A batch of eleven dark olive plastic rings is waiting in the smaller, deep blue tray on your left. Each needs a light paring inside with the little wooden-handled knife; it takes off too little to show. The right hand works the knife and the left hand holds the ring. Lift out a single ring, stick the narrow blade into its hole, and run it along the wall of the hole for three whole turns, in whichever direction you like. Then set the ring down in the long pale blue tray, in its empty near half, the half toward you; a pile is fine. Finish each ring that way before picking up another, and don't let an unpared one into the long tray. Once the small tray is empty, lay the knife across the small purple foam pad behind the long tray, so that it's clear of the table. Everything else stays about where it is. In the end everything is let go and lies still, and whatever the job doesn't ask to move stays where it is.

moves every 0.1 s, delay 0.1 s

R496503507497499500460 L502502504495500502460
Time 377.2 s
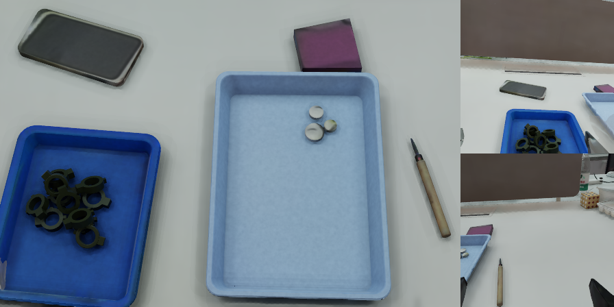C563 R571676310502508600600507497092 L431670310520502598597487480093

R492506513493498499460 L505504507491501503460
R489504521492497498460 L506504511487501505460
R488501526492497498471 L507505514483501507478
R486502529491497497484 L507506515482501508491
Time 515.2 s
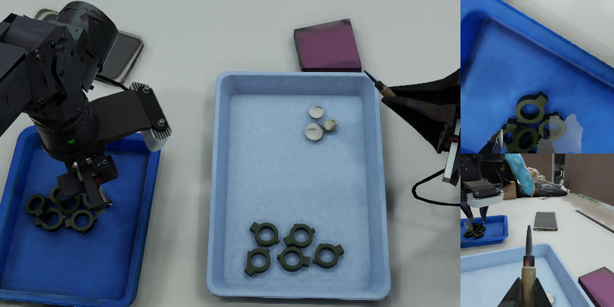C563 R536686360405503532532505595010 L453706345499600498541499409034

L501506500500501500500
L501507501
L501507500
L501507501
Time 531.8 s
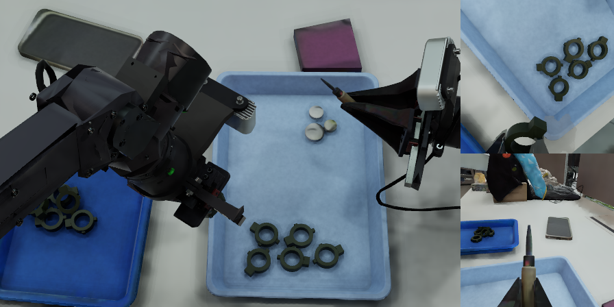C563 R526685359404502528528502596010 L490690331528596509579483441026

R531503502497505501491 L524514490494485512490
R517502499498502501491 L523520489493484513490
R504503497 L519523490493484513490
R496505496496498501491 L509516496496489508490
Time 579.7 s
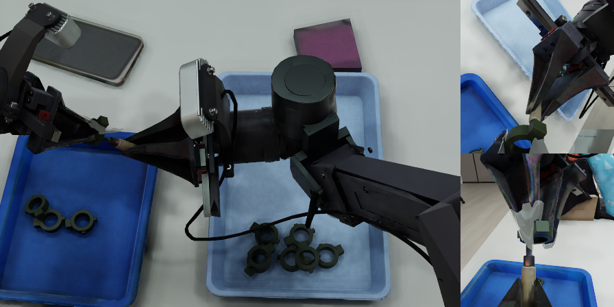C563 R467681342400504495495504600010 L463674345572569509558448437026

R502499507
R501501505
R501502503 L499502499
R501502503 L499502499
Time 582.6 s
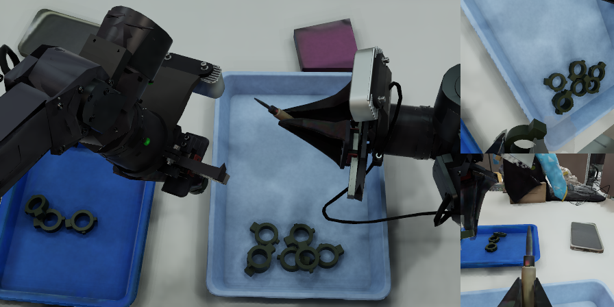C563 R509686354402503518518503598010 L488689337537593509584471454026

R532498503499504500491 L523514495497493511490
R532498503499504500491 L521516494497493511490
R533498503499504500491 L519519494496492512490
R533499502499504500491 L518520495497492512490
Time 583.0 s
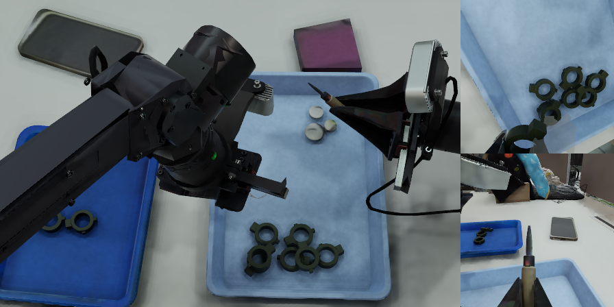C563 R523686358404502526527503596010 L497694335523597507590481461026

R526499501499503500491 L512524496497492512490
R519499500499502500491 L507525497497493511490
R513499499499501500491 L503523499498493510490
R510499499 L503518500499495508490
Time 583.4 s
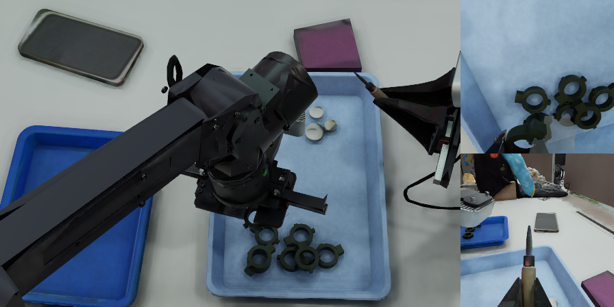C563 R534686360406503533533503594010 L502703333509600503595493469026

R504499498 L502514500500497505490
R499500497 L500512501500498502490
R497501497 L499511502
R496500497 L500511503
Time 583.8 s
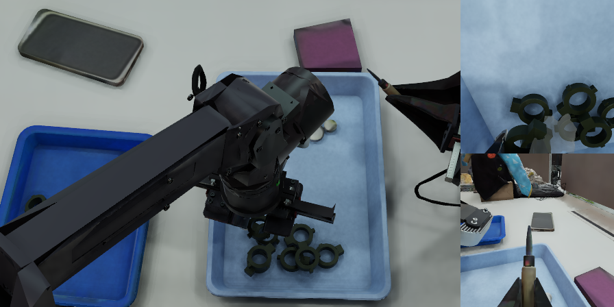C563 R537685360406502534534503594010 L502708332504600502596497471026

R496500497 L500510502
R496501497 L500510502
R497500497 L500510502
R499500498 L501507503
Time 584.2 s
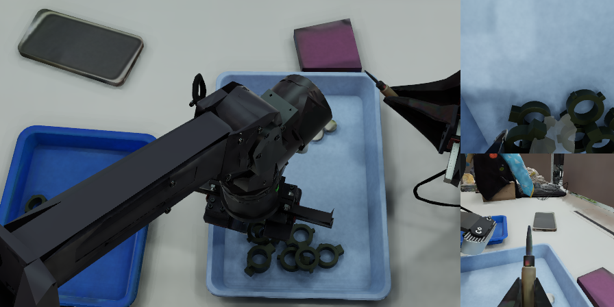C563 R536685360406503533533504594010 L502711332504600502596497472026

L501505502
L500503502
L500502502
L500502502
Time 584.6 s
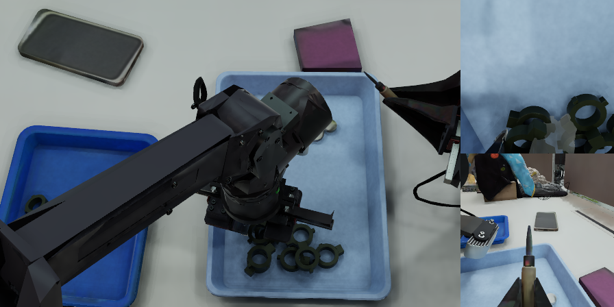C563 R536685360405503532532504595010 L502712332504600502596497472026

L500502502
L500502502
hold
hold
hold
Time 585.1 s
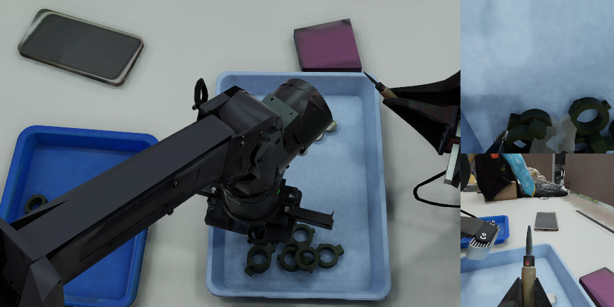C563 R536685360405503532532504595010 L502713333503600502596497472026

hold
L500499500500500501514
L500499500500500501512
L499500499500500501509
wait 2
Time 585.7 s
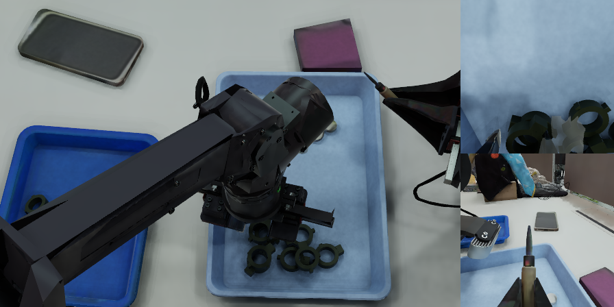C563 R536685360405503532532504595010 L502713333503600503596498473036

hold
L498487499
L496473500
L483472503500504500500
L470477504500509500500
L465483505499511501500
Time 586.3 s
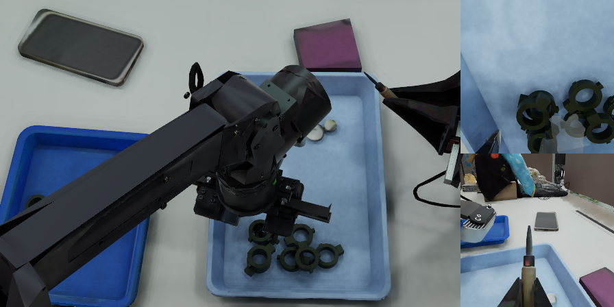C563 R536685360405503532532504595010 L499706332502600502595499469036

L464491506499511501500
L464497504499512500500
L465499504500513499500
L479498505501509498500
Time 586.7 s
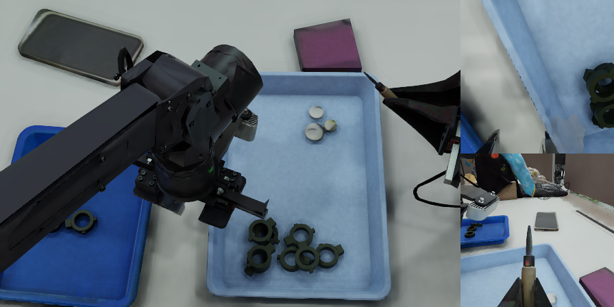C563 R536685360405503532532504595010 L483704334499600499591500458036

L479498506501508498500
L473499505500510499500
L466499505500512499500
L477498506501508499500
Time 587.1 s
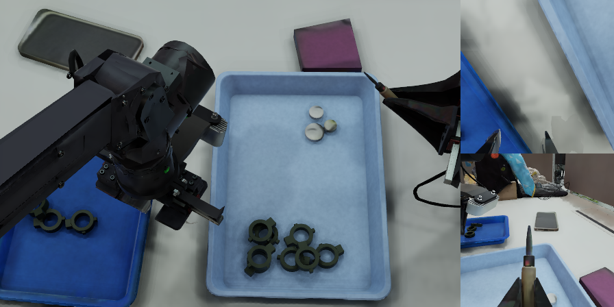C563 R536685360405503532532504595010 L473705335499600499585500448036

L479499505501508499500
L477500504500510499500
L474499504500509499500
L477498505501508499500
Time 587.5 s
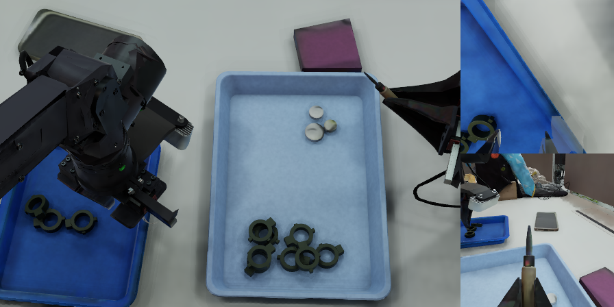C563 R536685360405503532532504595010 L463705336499600498580500440036

L487498503501506499500
L491498503501505499500
L490499503501504499500
L491498502501504499500
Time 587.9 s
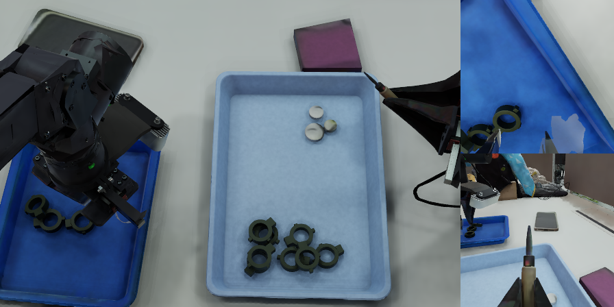C563 R536685360405503532532504595010 L456706336498600498576500435036

L491498503501503499500
L493498503501503499500
L493498502501503499500
L493498502501503499500
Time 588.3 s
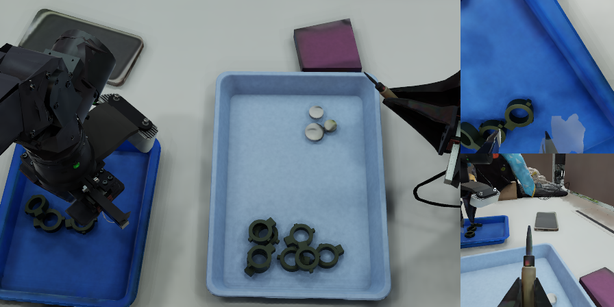C563 R536685360405503532532504595010 L453706337498600498574500433036

L494498502
L497498502
L500497501
L501497501
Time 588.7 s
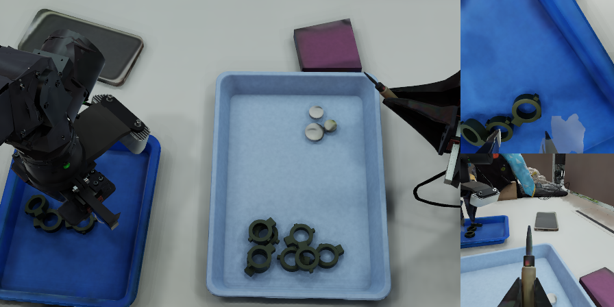C563 R536685360405503532532504595010 L451706337498600498573500431036

L500498501
L500498501
L500498501
hold
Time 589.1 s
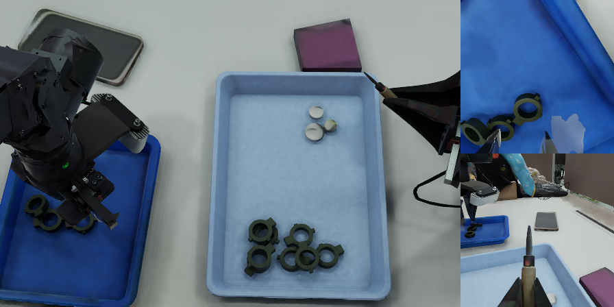C563 R536685360405503532532504595010 L451706337498600498572500431036

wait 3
L501503500
L501506500
L501506500
L500507500
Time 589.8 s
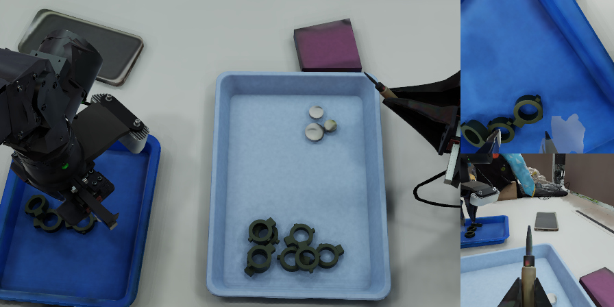C563 R536685360405503532532504595010 L451706337499600499572500431036

L500508500
L500508500
L501509500
L500510500
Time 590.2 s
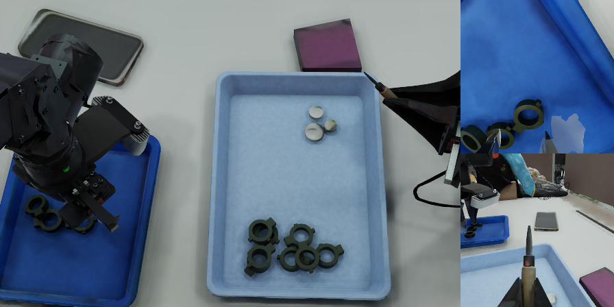C563 R536685360405503532532504595010 L451708338499600500572501431036

L500509499
L500509499
L500510500
L500509500
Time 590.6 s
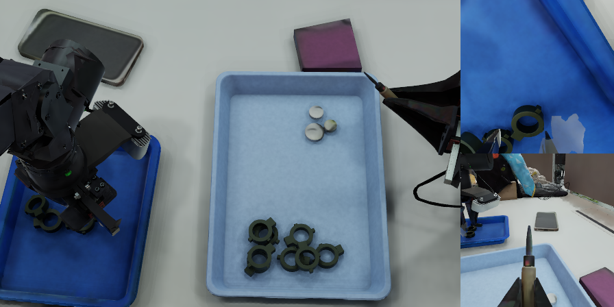C563 R536685360405503532532504595010 L451710338499600500572501431036

L500509499
L501510499
L500509499
L500509499
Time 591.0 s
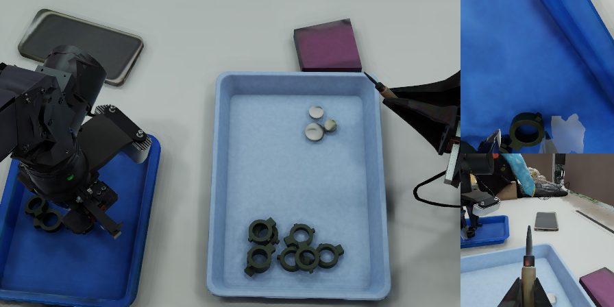C563 R536685360405503532532504595010 L451712338499600500572500431036

L500510499
L500509500
L500506499
L500504499
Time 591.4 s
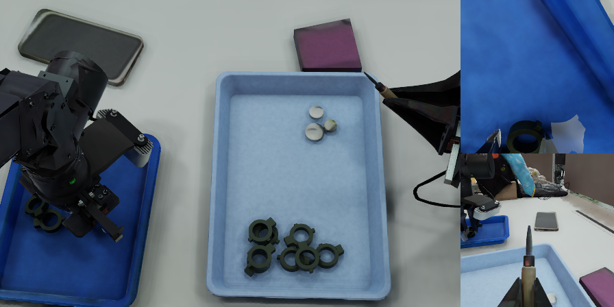C563 R536685360405503532532504595010 L451715338499600500572500431036

L500504499
L501503499
L500503499
L500502499
hold
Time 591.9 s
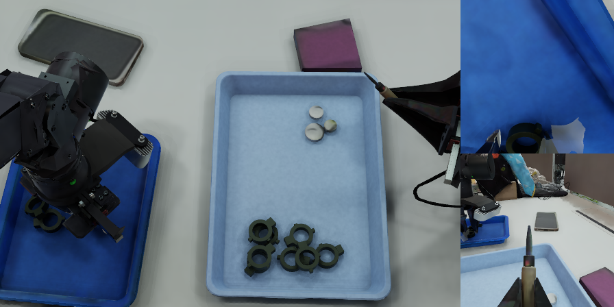C563 R536685360405503532532504595010 L451715338499600499572500431036

hold
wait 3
L500500500499499500464
L500501500499499500464
L500500500500500500476
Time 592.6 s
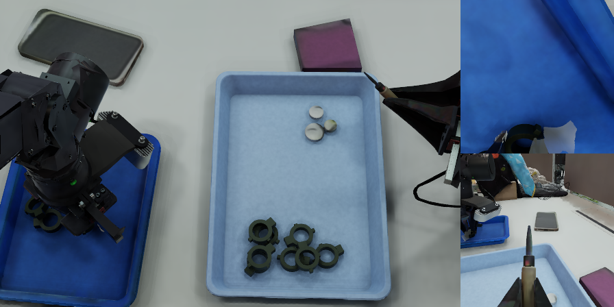C563 R536685360405503532532504595010 L451715337499600499572500431026

L500500500500500500476
L500500500500500500476
R487501497500498500491 L501487500500500499490
R474502495500496500491 L501475501500500498490
R464503493501494500491 L502470502501500493490
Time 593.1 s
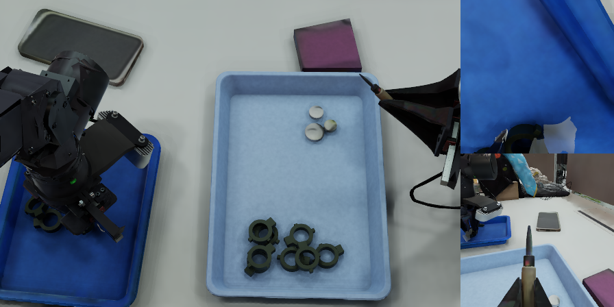C563 R533686359405503530530505595010 L451714337499600498572499431026

R464503493501494500491 L503472502502500488490
R466504494501495500491 L503475502502500486490
R466505495500495500491 L505476503502500486490
R464505495500495500491 L507475503502501486490
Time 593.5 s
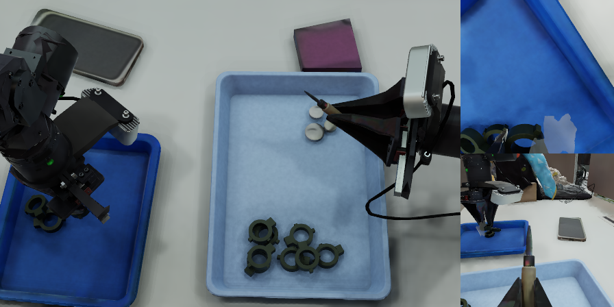C563 R519686355402502521521505598010 L452704338514599499573490432026

R465506495500494500491 L507475504503501486490
R465507495500494500491 L507475504503501485490
R465507495500495500491 L508475505503500485490
R464506495500495500491 L508475505503500485490
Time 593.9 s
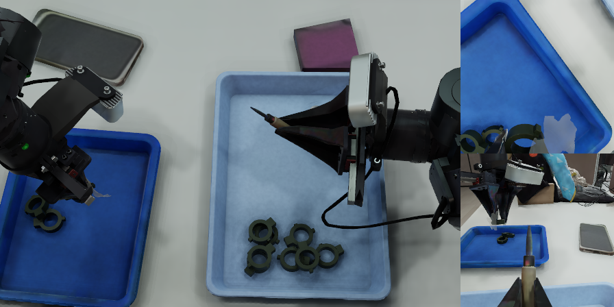C563 R505687351401502512512504599010 L454696340531595502570478432026

R464506495500495500491 L509474505503501485490
R465506495500495500491 L509474505503501485490
R465506495500494499491 L509474505503501485490
R466505495500494499491 L509475505503501485490
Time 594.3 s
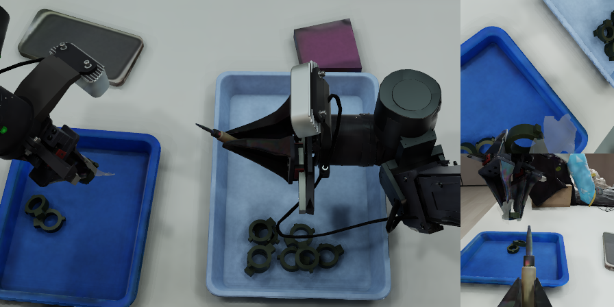C563 R491688348400502503503504600010 L457688342548588505566468432026

R469505496499495500491 L509476504502501486490
R474506497499497500491 L508478503502500488490
R479505498499498500491 L506482503502500490490
R486503500499499500491 L505487503502500493490
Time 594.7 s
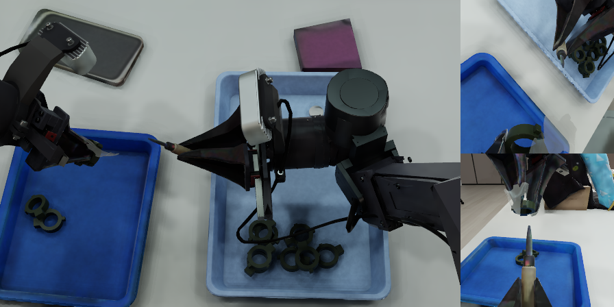C563 R479689345400502495495503600010 L460681343561579506560459432026

R489501501 L504487503502500494490
R490499501499500499491 L504487502502501494490
R490498501 L503488503502500495490
R492498501 L503490502502500495490
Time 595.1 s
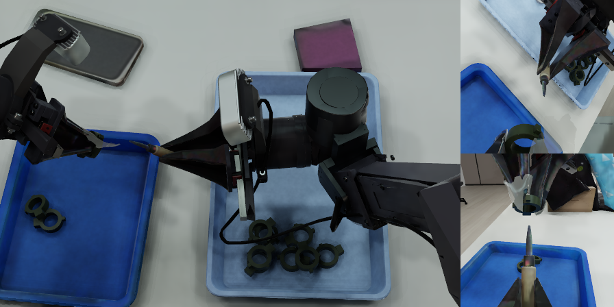C563 R475689344400502493493505600010 L461678344566575507558456431026

R493497501 L503491501502500495490
R493496501 L503490502502500495490
R493495501 L503490502502501496490
R494495502 L503491502502501496490
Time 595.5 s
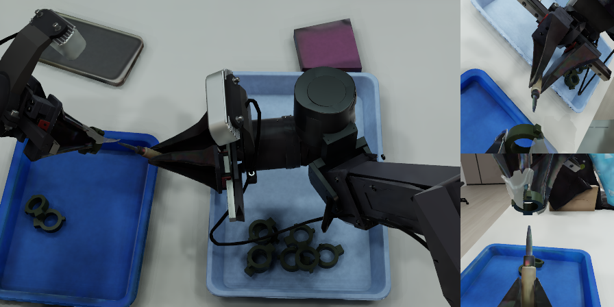C563 R472688344400503493493506600010 L461677345569572507556454431026

R497496502 L503493501502500497490
R499497502 L502495501
R499498502 L501496501
R500498502 L501495501
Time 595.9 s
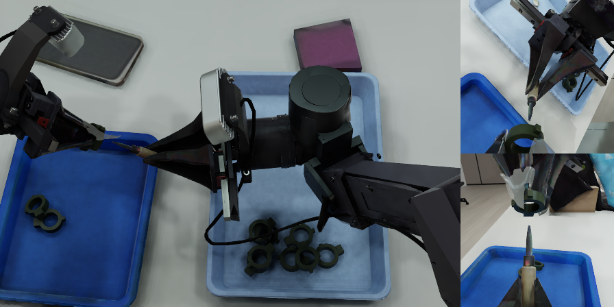C563 R471688344400503493493506600010 L462676345570571508555453431026

R500498502 L501495500
R500498502 L501496500
R500498501 L501498500
hold
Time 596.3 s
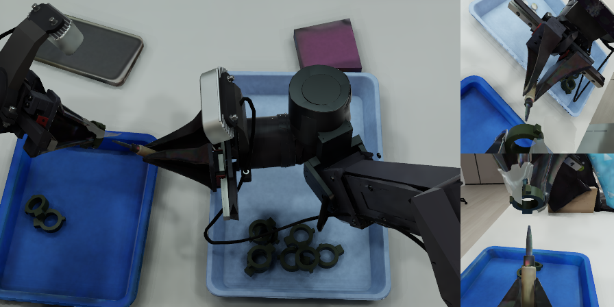C563 R471687344400503494494505600010 L462675345570570509555454430026

hold
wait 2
R497497499
R494494498
R490491498
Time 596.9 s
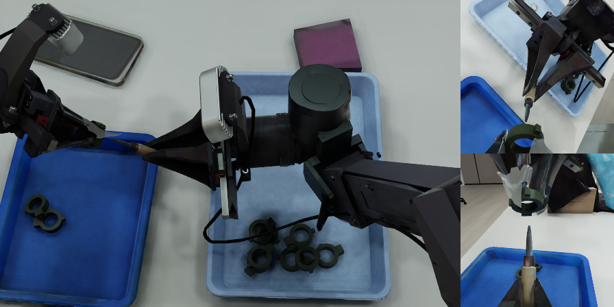C563 R471687344400503494494505600010 L462675345571570509555454430026

R488489498
R488492499
R489495499
R491501500
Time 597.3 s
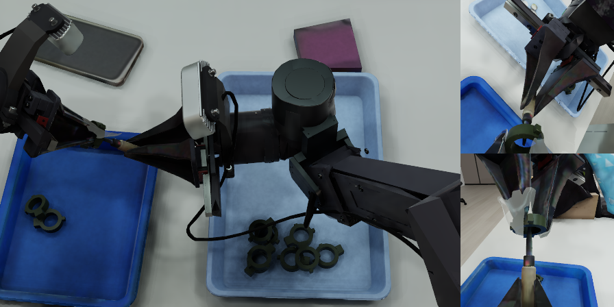C563 R466683343400503494494505600010 L462675345571570509555454430026

R492506500
R497506497
R501506493
R504502492
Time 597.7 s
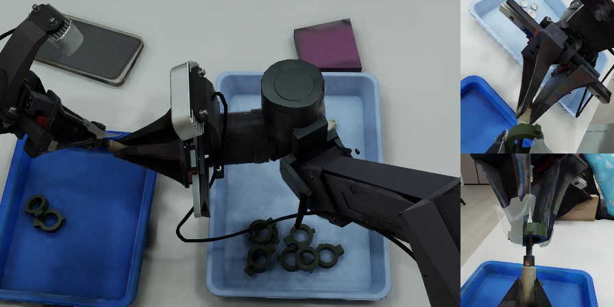C563 R464683343400503495495504600010 L462675345570570509555454431026

R505498492
R506495495
R507493498
R506494501
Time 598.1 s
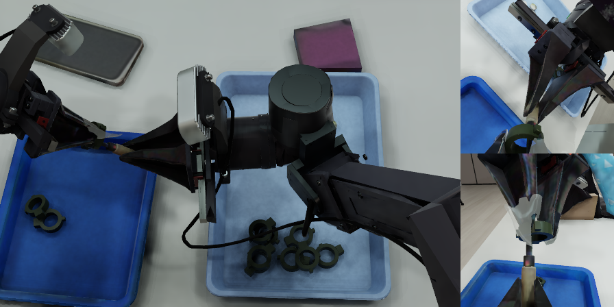C563 R466682342400503495496505600010 L462675345571570509555453430026

R505495504
R502497506
R501499508
R499502508 L498501500
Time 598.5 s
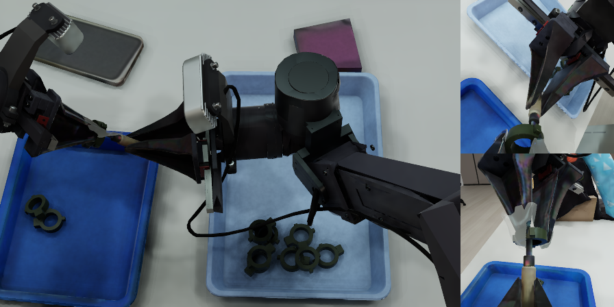C563 R468680343400503494494505600010 L463674345571569509554453430026

R497506508 L498502500
R495509507 L499502499
R494511506 L500502498
R494511502
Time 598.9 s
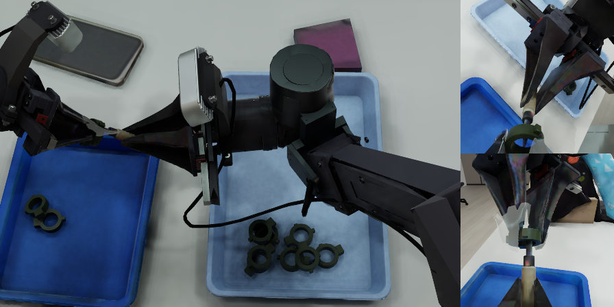C563 R466681345400502493493504600010 L462674345570570510555454430026

R494511499
R495510495
R496510492
R499507491
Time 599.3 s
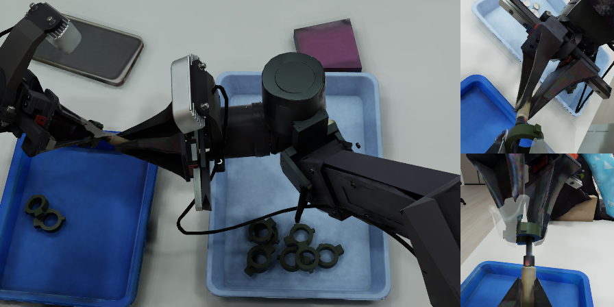C563 R464683344400503494494504600010 L461675345570571509556454431026

R501503491
R503498492 L501498501
R505496492 L500499502
R506494494
